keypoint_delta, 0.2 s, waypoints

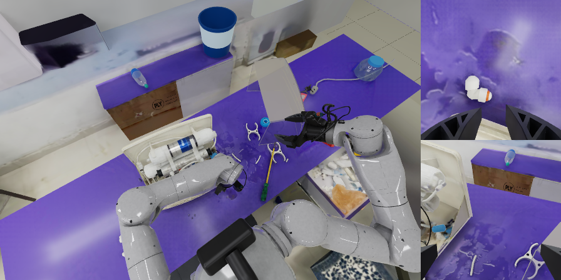R 280 665 394, -67 58 47, 59 3 81, 89. L 72 940 254, 6 100 4, -60 7 -80, 30. Camera 1018, 0 89 46, 100 0 0

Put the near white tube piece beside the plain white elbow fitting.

R500500500503500504497500496 L522501513493500500499499507
